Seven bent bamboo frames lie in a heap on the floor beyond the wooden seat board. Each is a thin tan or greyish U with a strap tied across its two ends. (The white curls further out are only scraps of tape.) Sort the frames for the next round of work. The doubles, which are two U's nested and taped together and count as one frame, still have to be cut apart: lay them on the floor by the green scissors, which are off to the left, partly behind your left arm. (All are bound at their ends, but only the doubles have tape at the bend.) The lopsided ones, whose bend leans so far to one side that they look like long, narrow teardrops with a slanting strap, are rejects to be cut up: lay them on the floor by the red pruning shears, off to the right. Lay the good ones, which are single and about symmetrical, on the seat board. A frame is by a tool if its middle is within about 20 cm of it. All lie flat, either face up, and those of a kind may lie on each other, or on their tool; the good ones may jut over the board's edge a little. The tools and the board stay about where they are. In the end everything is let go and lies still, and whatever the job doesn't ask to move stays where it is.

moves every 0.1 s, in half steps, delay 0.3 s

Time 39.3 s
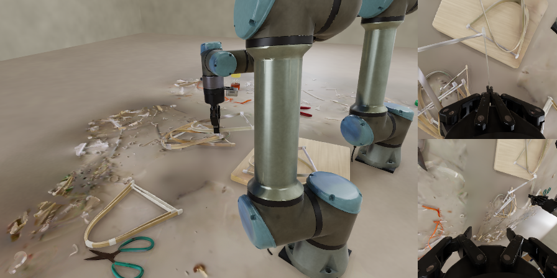C530 R549576576445582484467461414087 L512622475506599491475493403001

L604498485508580503499
L603498487507582505499
L602498485507582505499
L602502485505582503499
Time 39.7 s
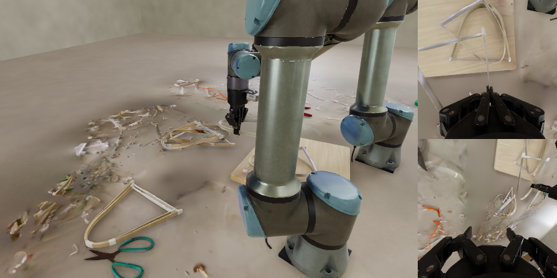C530 R549576576445582484467461414087 L531622473500600494430496429001

L602504485507580502499
L590532487505570503499
L579556489505560503499
L543568494501534502499
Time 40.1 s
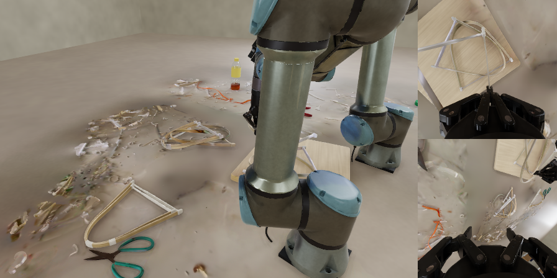C530 R549576576445582484467461414087 L550622470496600499404496473001

L517562498500514500499
L499548498
L500536497
L499518498
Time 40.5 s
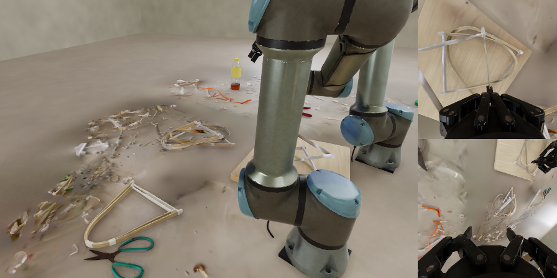C530 R549576576445582484467461414087 L560632469496600503400496499001

L499508498
hold
hold
L499502498500500500527
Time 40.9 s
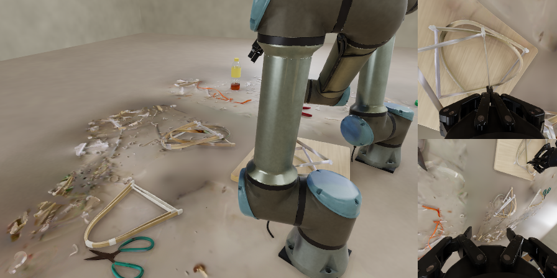C530 R549576576445582484467461414087 L560636469496600503400496499001

L499502498500500500527
L500502500500500500526
L500500500500500500513
hold
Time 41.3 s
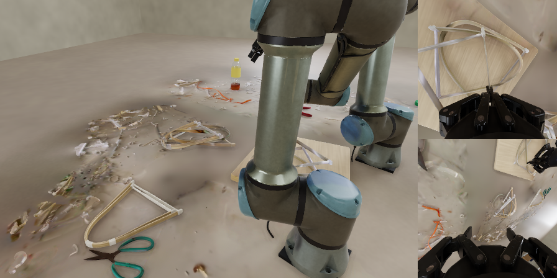C530 R549576576445582484467461414087 L560636468496600503400496499015

hold
hold
L500486500
L502474499
